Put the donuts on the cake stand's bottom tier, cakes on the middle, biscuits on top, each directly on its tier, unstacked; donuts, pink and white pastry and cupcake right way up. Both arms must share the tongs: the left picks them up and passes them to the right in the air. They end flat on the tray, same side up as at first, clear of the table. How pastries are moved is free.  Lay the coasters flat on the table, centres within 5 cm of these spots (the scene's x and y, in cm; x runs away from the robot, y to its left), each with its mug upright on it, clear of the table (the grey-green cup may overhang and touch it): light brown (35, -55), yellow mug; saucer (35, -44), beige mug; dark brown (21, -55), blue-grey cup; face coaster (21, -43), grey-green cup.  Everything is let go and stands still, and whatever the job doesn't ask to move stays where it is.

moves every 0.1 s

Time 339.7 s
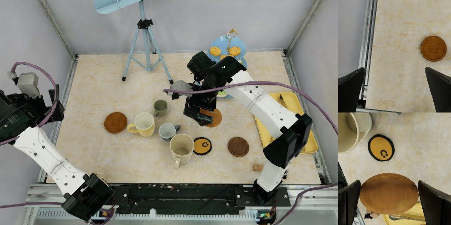C561 R523686350466594501515505599081 L393665346493559580600499509089

R523501522505496509490
R512496518506495509490
R511498519507496509490
R512501520507496509490
R520505522507497509490
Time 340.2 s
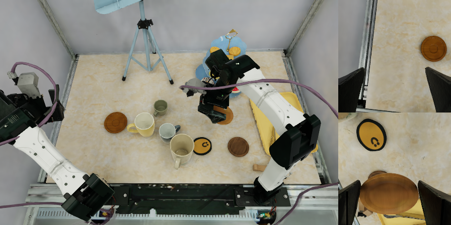C561 R535691355465594500517506598081 L393665346493559580600499509089

R514500521507497508490
R513502522508496508490
R512504522508495508490
R513506521507496507490
R519509525507497506490
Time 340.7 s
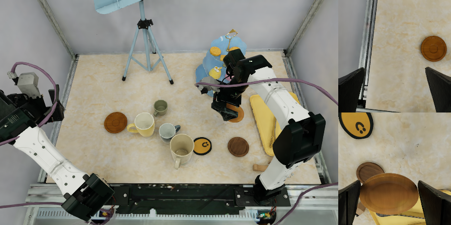C561 R547696361463593501519506598081 L393665346493559580600499509089

R518511527508496505490
R517518527506495504490
R516523528505495502490
R511530528504493499490
R508536528504492497490
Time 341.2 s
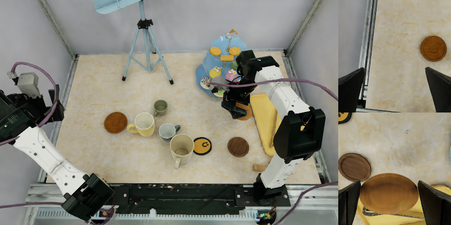C561 R557705366465594501518506598081 L393665346493559580600499509089

R505531525505493497490
R506533525506494496490
R506536524506494495490
R504535522506495496490
R501534520505496497490
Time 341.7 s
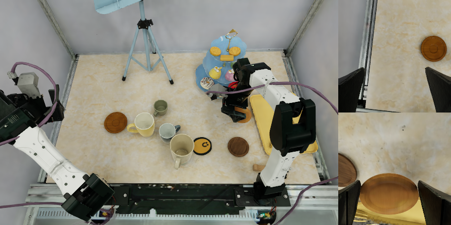C561 R560717369470595498513506599081 L393665346493559580600499509089

R499526518506497499490
R497520518507498500490
R496517517507498501490
R496516516506498501490
R496517514505495499490
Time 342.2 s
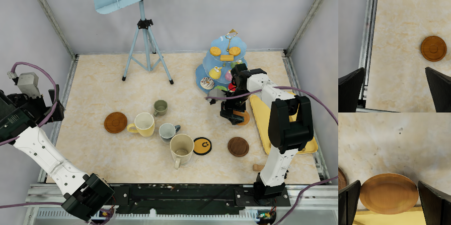C561 R561726371471596499512505599081 L393665346493559580600499509089

R497517513504493497490
R497513512504493497490
R496511512504493497490
R495510511504493497490
R494511510504493497490
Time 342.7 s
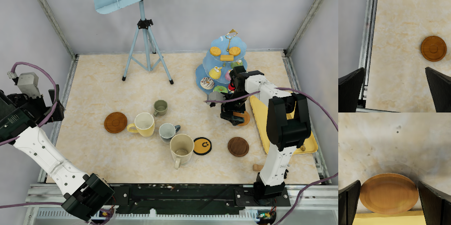C561 R562730372475597498508504600081 L393665346493559580600499509089

R493512509504492497490
R493513508504492497490
R493510509504493497490
R492507510504494498490
R492504510504495499490
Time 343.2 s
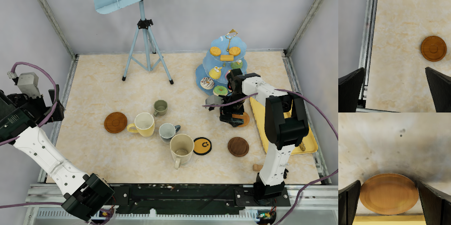C561 R562734371479598497504504600081 L393665346493559580600499509089

R492502510503496500490
R492502509503496501490
R492502509503497501490
R492501509503497501490
R492501509503497501490
R492501509503497501490
R492501509503497501490
R492501509503497501490
R492501509503497501490
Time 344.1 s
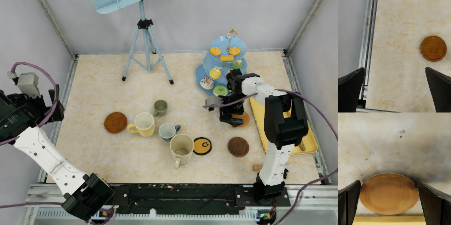C561 R562734371480598497503504600081 L393665346493559580600499509089

R492500509503497501490
R494499508503498501490
R495499508503499501490
R496499507
R496499507
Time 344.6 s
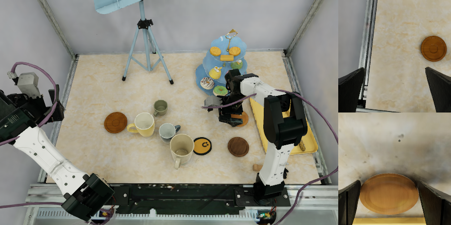C561 R561735372480598498501502600081 L393665346493559580600499509089

R496499506
R497499505
R497499504
R497499504
R497498504
R497498504
R497498504
R497498504
R497498504
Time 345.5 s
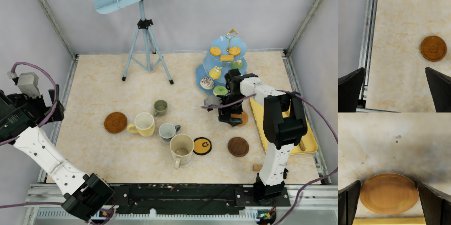C561 R561735373480598499501502600081 L393665346493559580600499509089

R497498504501499501514
R497499504501499501509
R498499503501500501509
R499498502
R499499502
R499498502
R499499502
R493495502
R487491502
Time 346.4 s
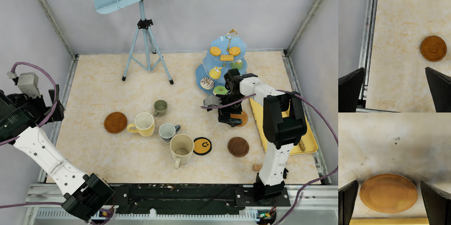C561 R560734373480598499500501600089 L393665346493559580600499509089

R485481502
R487472502
R494462500499503501500
R498454496498504500500
R488445490498507505500
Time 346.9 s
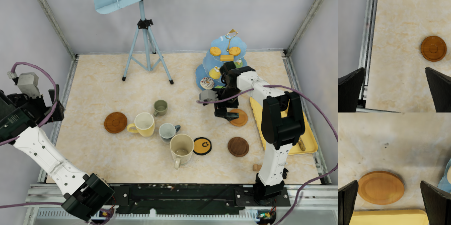C561 R555725377479598501498498600089 L393665346493559580600499509089

R477437486498510509500
R461433481499513515500
R450431479499516520500
R443434477500519523500
R440437478499520524500
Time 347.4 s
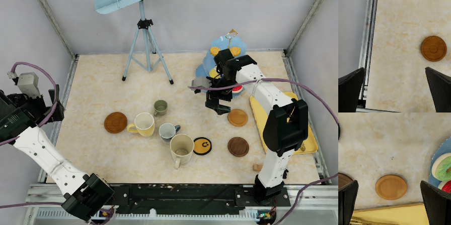C561 R540705373465593506510498599089 L393665346493559580600499509089

R438440481500522525490
R435440487502523525490
R439449494503522522479
R443455502504520519486
R448460508505518516490
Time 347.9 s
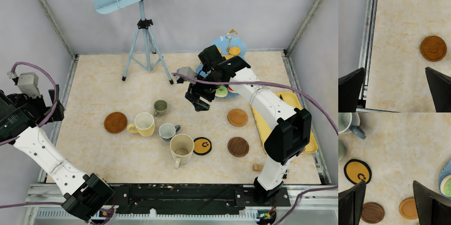C561 R518690368448584515529500596067 L393665346493559580600499509089

R463468509504515513500
R464474511504513511487
R463480512504512509487
R456480512505511509491
R462482511505509508500
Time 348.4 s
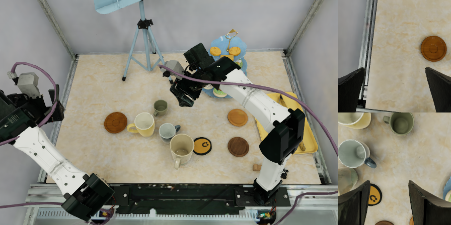C561 R503684368443579522537501593054 L393665346493559580600499509089

R462485510504511507490
R462487511504513506490
R457489510504514506493
R453493507504516504500
R454496507503518503500
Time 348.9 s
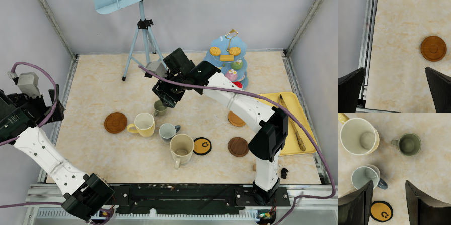C561 R489684367443578526543501590045 L393665346493559580600499509089

R460496509503518503500
R466497509502518503500
R475498510502516502500
R479497510502515502500
R484500508502513502500
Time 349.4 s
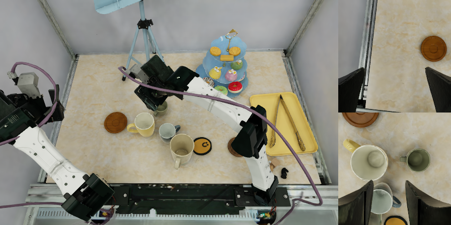C561 R474687366448578534555500584045 L393665346493559580600499509089

R487503506501512502500
R488507505501511502500
R487508506502510502500
R488510508503509503500
R490511509503507504500
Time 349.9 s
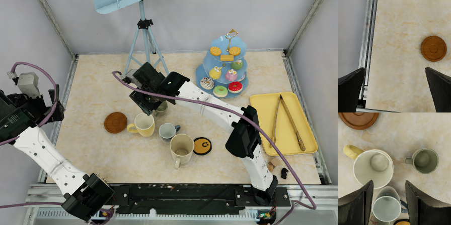C561 R470693365452580536560500580045 L393665346493559580600499509089

R494506510503506504500
R497507509503506503500
R497505510503505504500
R498504509503505504500
R498503508503504503500
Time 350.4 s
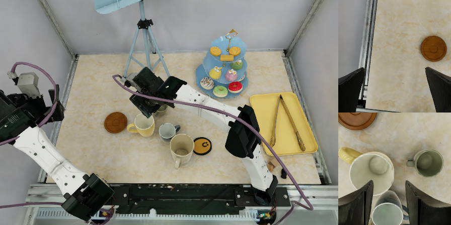C561 R470699365453581536561500579045 L393665346493559580600499509089

R498500508503504504500
R498498509504504505500
R499501508503504504500
R499500507503504504500
R498495508504504505500
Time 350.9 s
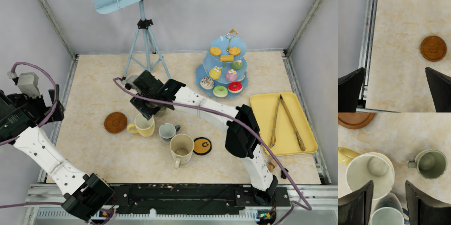C561 R470703365453581536561500579045 L393665346493559580600499509089

R498493508504504505500
R499491508504504505500
R499488508504504505500
R500488508504504505500
R500488507503504504500
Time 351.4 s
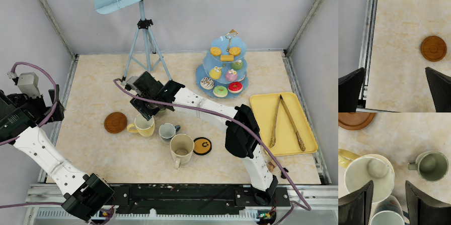C561 R469704365453580536561500579045 L393665346493559580600499509089

R501487507503504504500
R501487507503504504500
R501487507503504504500
R501487507503504504500
R501487507503504504500
R501487507503504504500
R501487507503504504500
R501488506503504504500
R501489504503503503500
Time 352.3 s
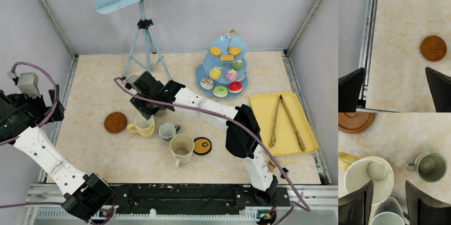C561 R469703366453579539563500578045 L393665346493559580600499509089

R502491504502502502500
R502492503
R502492502
R502492502
R502493502
R502493502
R502493502
R502493502
R502492502
R502493502
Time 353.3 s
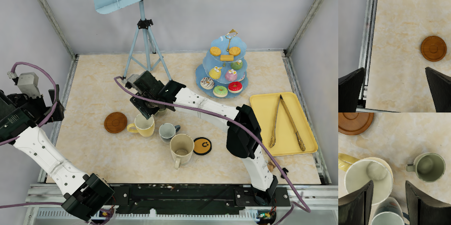C561 R469702366452578540564500577045 L393665346493559580600499509089

R501494502
R501496502
R500505502
R499512504
R498519504
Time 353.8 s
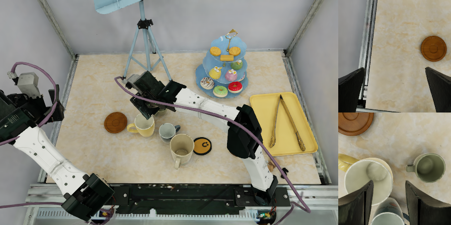C561 R469703366452578540564500577045 L393665346493559580600499509089

R497523504
R496522504
R497521504
R497520504
R497519503
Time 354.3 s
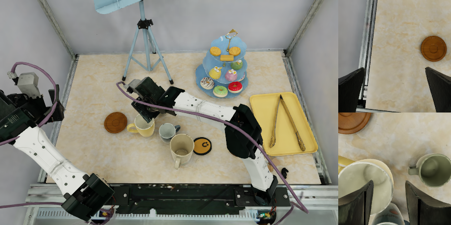C561 R469709366452578540564500577045 L393665346493559580600499509089

R497514503
R498513503
R498514503
R499515502
R500516502
